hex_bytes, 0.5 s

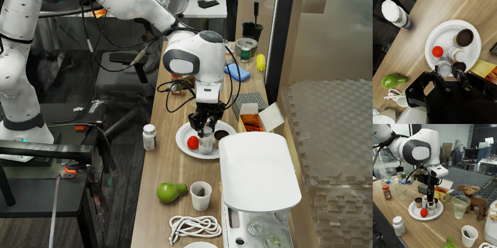R 67 881 1092, -2 100 0, 78 1 62, 40. Camera 973, 0 61 79, 100 0 0

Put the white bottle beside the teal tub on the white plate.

80F7F7823800800800B2B
